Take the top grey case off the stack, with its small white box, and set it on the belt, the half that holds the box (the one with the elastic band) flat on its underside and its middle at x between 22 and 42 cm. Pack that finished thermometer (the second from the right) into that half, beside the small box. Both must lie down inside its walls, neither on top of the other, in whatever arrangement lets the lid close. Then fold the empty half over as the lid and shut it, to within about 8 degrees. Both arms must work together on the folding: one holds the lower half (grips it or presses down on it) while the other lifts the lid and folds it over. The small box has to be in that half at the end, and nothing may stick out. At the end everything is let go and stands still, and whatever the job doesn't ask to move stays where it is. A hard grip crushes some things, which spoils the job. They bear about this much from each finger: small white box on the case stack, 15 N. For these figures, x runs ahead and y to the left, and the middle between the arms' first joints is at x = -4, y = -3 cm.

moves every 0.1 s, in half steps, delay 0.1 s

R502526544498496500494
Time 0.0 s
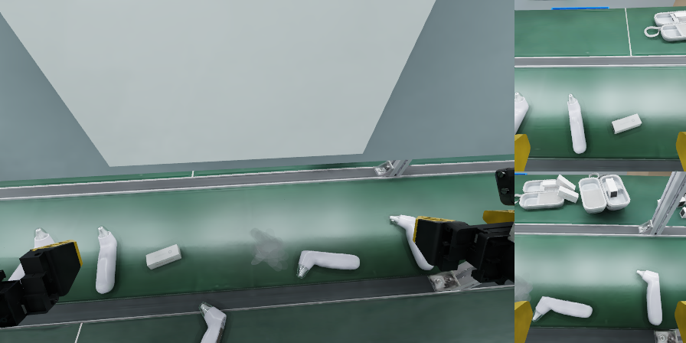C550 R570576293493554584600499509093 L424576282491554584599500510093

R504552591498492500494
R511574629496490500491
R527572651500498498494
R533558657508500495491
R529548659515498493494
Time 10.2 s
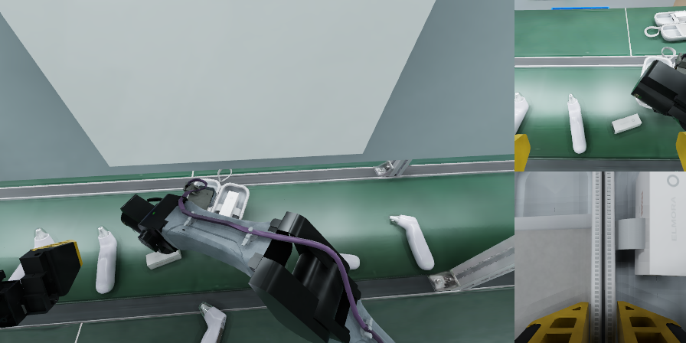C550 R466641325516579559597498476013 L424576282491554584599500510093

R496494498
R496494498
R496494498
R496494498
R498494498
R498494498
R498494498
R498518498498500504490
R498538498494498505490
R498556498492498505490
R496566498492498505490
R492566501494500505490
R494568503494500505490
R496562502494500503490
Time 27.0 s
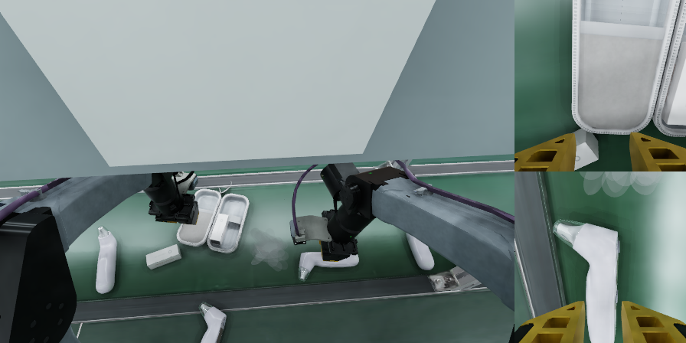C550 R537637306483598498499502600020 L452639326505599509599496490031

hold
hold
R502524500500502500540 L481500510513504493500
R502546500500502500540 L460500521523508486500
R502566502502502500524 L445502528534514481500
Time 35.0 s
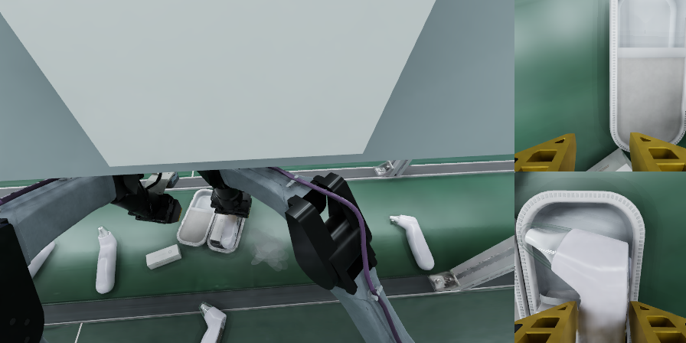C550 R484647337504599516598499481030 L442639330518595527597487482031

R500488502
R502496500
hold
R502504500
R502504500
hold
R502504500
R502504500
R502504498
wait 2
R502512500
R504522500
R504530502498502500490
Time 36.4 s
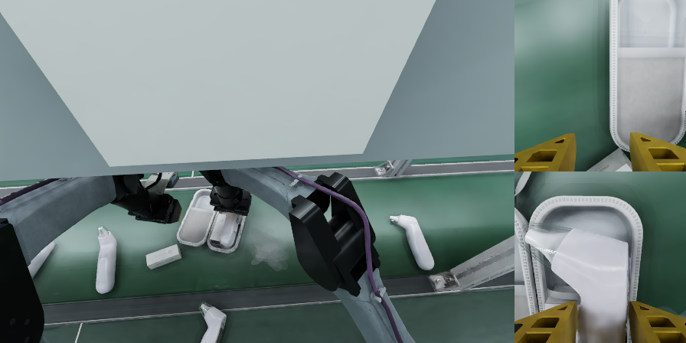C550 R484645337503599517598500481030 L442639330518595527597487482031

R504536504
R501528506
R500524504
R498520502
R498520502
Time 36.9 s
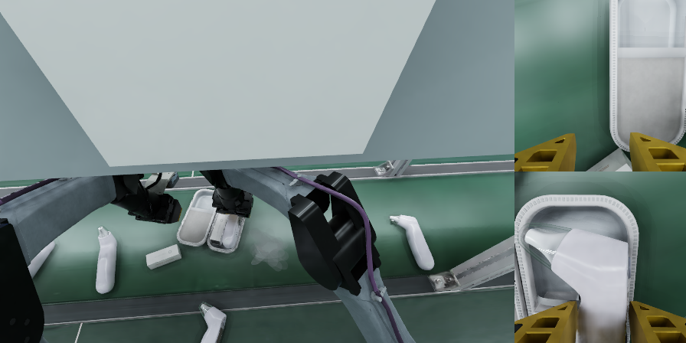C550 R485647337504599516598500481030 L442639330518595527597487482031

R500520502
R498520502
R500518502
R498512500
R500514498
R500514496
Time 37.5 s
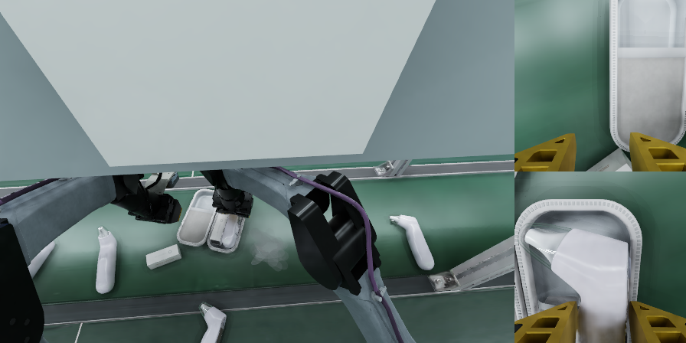C550 R484648338503599517598501480030 L442639330518595527597487482031

R500512496
R502512496
R502510496
R500504498
hold
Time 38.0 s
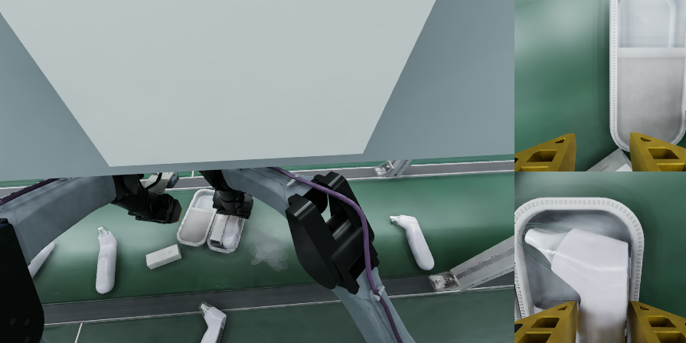C550 R485650338503599516598500480030 L442639330518595527597487482031

hold
R498498500500500500516
R498498500500500500516
R498470500500500500512
R498444500
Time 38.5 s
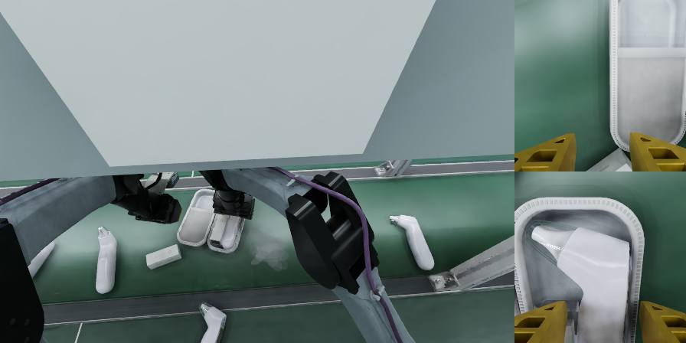C550 R485650338503599516598500480045 L442639330518595527597487482031

R500428504499500508500
R503426506497498516500
R513452513493494540484
R514458527492490566484
R507460541497488586479
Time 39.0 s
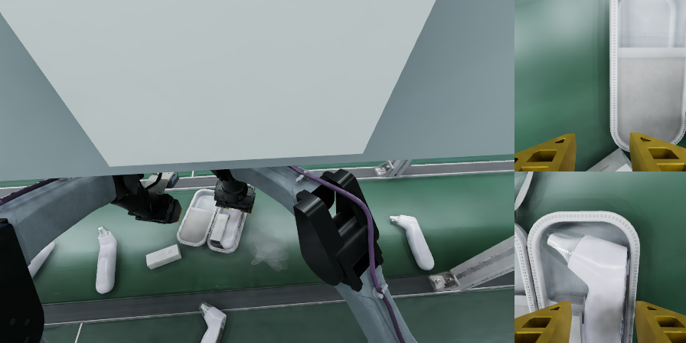C550 R488647339493599510597509478030 L442639330518595527597487482031

R485454559506486601488
R462452565513482609484
R453448560515478612490
R450444550516478598488
R452440544519478582494
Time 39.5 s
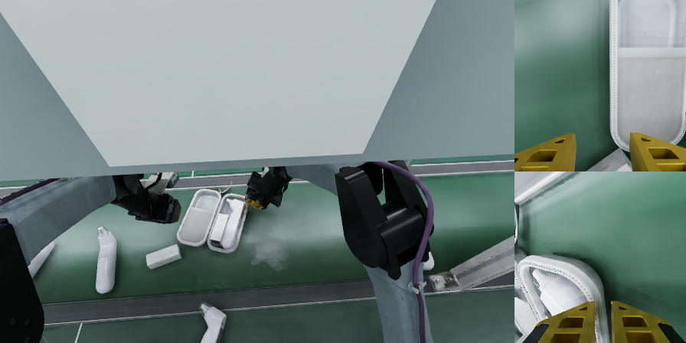C550 R494650349444583506579555474000 L442639330518595527597487482031

R454456524517480556500 L522524500
R461480507513482537500 L542546498
R470504495508486523500 L539570495
R480518494507488517500 L520584500
R486522497507490513500 L499584510504494500500
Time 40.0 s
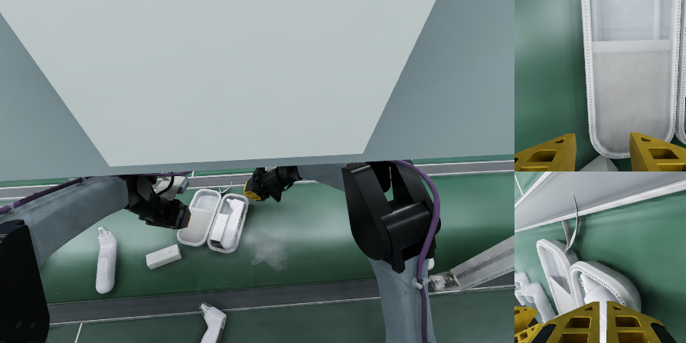C550 R491649352428569508567571480000 L448645327519595525597487479031

R488522499507492511500 L495578516504494502500
R488510501507492511500 L493554517506494501500
R488508499505492508500 L493532517506496501500
R490508497503492506500 L495522512506496501500
R492508495504494504500 L493520507
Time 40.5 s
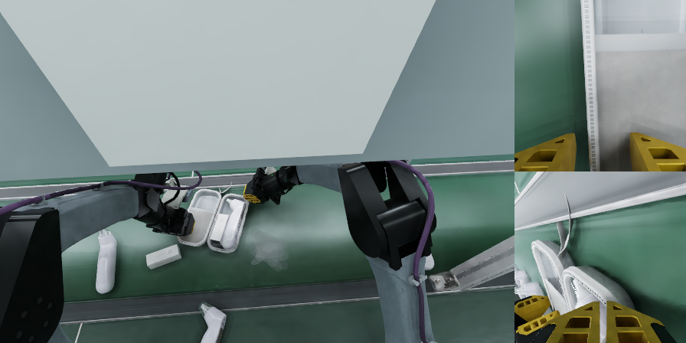C550 R490651353426567508565574482000 L448652329518595526597487479031

R492508495504494504500 L494522503
R492508495502494504500 L494522501
R492508495502494504500 L494520499
R495508494 L496514500
R495508494 L498506502
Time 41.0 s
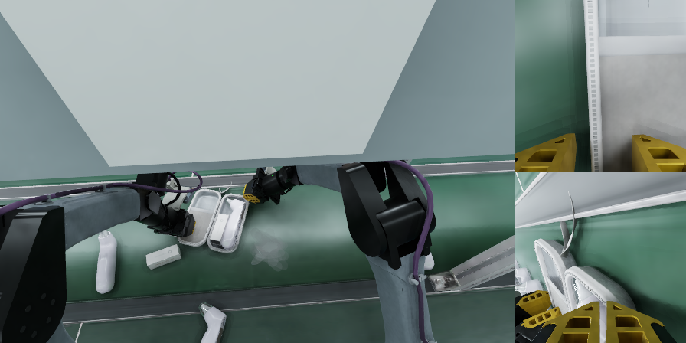C550 R490651353424565508564576485000 L448655329517595527597488480031

R499508494
R500508496
R502508496
R502508496
R502508496
R502508496
R502508496
R502508496
R502508496
R502508496
R502508496
R502508496 L500500498498500500469
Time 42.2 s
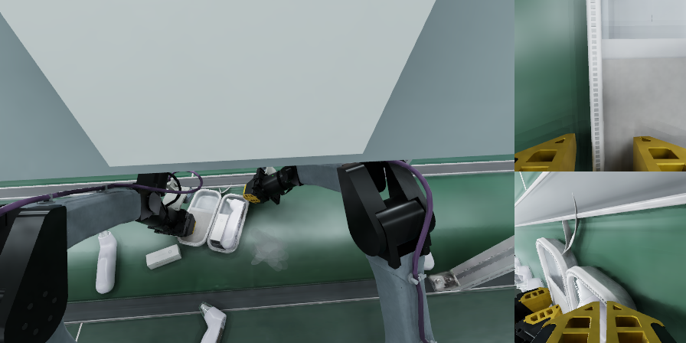C550 R490651353424564508563576486000 L448655329517595528597488480031

R502508496 L500500498498500500469
R502508496 L500500498498500500488
R502508496 L502498498498502498495
R502508496 L502498498498502500495
R502508496 L504498498500502500495
R502510496 L498486498503502514495
R502512496 L490474499505500531495
R502512496 L490462499510500547495
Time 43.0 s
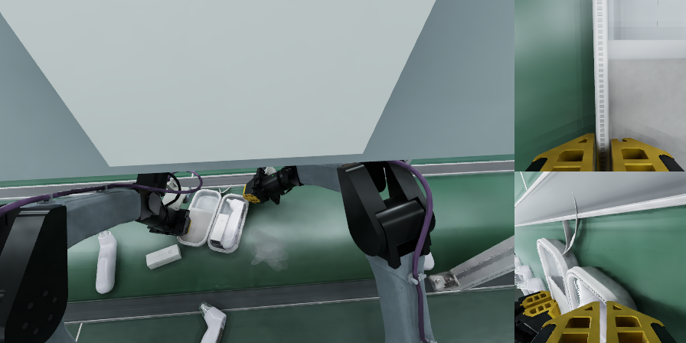C550 R490651353424564508563577486000 L447655329515595528598490482006

R502512496 L490450501513500559495
R500512496 L494446499515500565495
R500510496 L494444499515500565495
R502510496 L500444498515500565495
R502510496 L506446497515500565495
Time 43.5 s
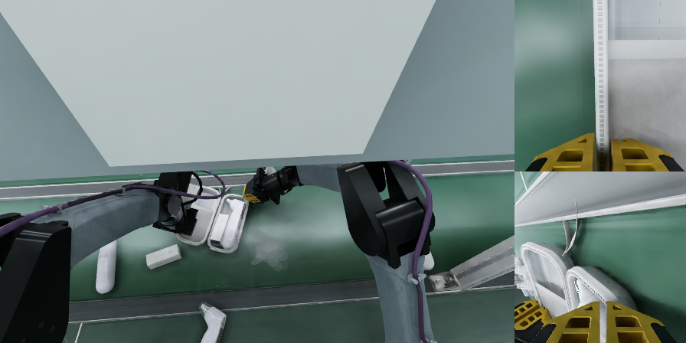C550 R490651353423564508563577486000 L447648329480592534595527482006

R502510496 L512450497515500563495
R502512496 L518456496513500561495
R500512496 L521468494512500553495
R502512496 L523478494510500547495
R502512496 L523486494505500533495
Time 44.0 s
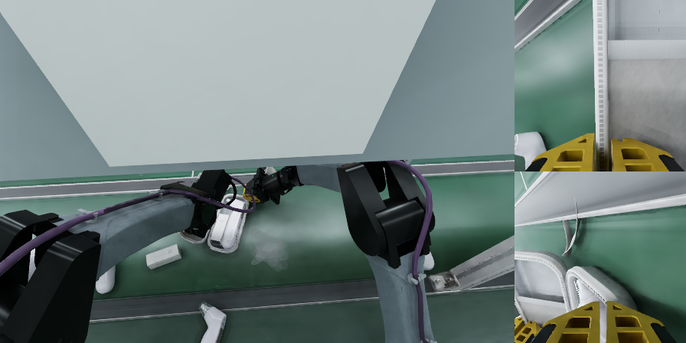C550 R490651353423564508563577486000 L450641329448575541578561486006

R502510496 L523494492502502522495
R502510496 L529496490499502508514
R502510496 L539496491500502500506
R502512496 L555488489497502490507
R502512496 L561476487497500484500
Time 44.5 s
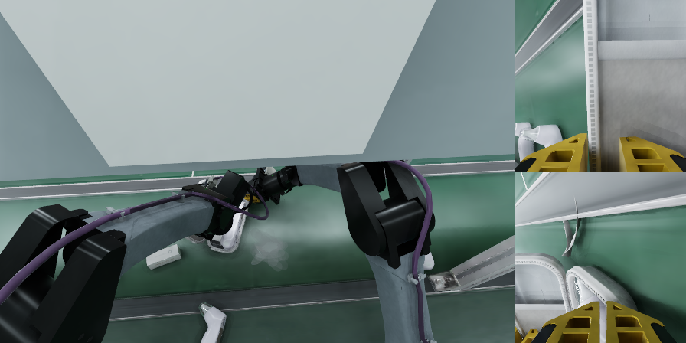C550 R490651353423564507562577486000 L453639328441569543571569487013

R502512496 L576476484494500475505
R502512496 L586478481495500469505
R500512496 L590486477491500461506
R502510496 L590494476490500455500
R502510496 L588502475488498447500
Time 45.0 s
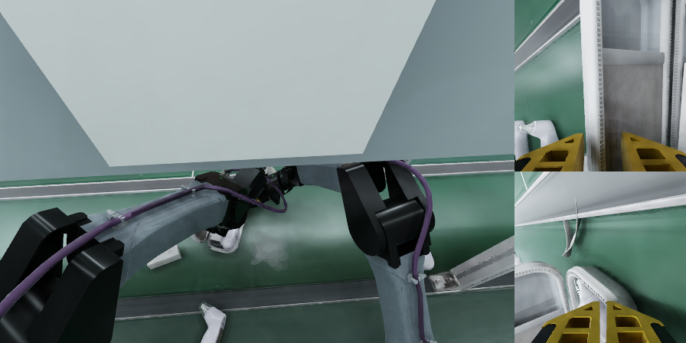C550 R490651353423564507562577486000 L464633327449575542578561484022

R500512496 L587504473487498443500
R502512496 L587510473485500437500
R502510496 L585516473484502432500
R502510496 L576526474484502432500
R502510496 L564534477484500432500
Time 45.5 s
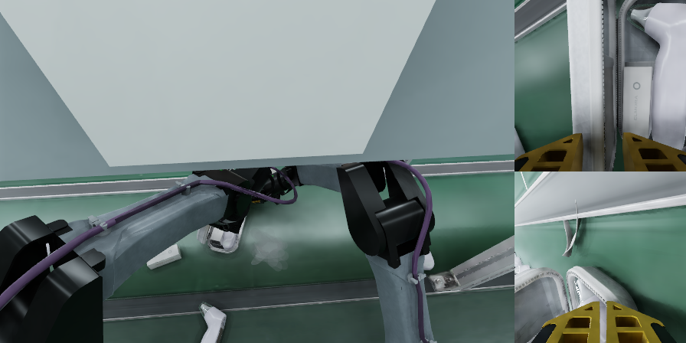C550 R490651353423564507562577486000 L475632325473588538591536482022

R502512496 L556542477483500436500
R502510496 L544544480483498442500
R502510496 L531540485486496453500
R502512496 L519534486487494461500
R502512496 L513520487490492471500
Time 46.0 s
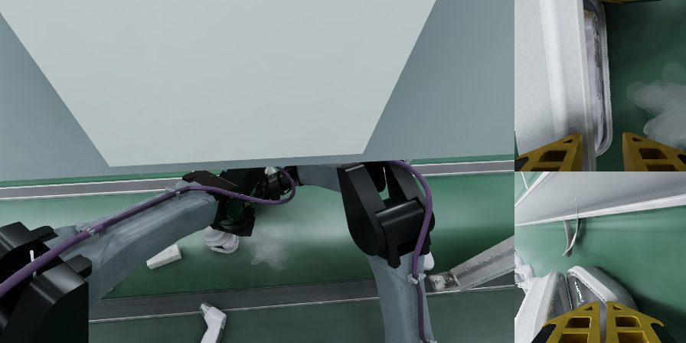C550 R490651353423563507562577486000 L487637322508595531597500476022

R502510496 L515512485490492475500
R504500496 L511496485491492483500
R506488495496502496500 L505476486493494489500
R517486493499502494500 L493454491495494494500
R529480492 L482434498499496494500
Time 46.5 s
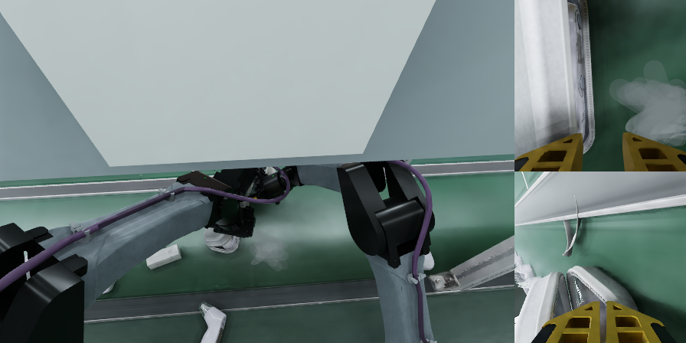C550 R490651353423563507562577486000 L488637321515595527597491479022

R553474486 L463420509502496494500
R574468478496502496500 L445416513504496494500
R597452472494502496500 L422426516506500495500
R610436475494504496500 L410440517506504495500
R598400486504502502540 L408458514506506497518
